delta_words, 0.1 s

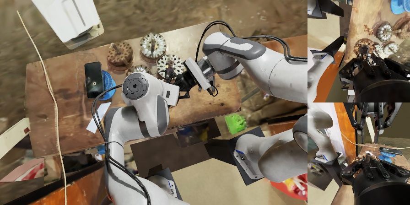R 48 907 180, -81 28 -51, -53 1 85, 23. L 31 841 172, 23 96 14, -51 0 86, 39. Camera 1133, 0 99 16, 100 0 0

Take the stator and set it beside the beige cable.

R right 3 down 2 near 2 tipaway 0 close 22 L right 4 down 1 near 2 ccw 1 tipright 1 close 1
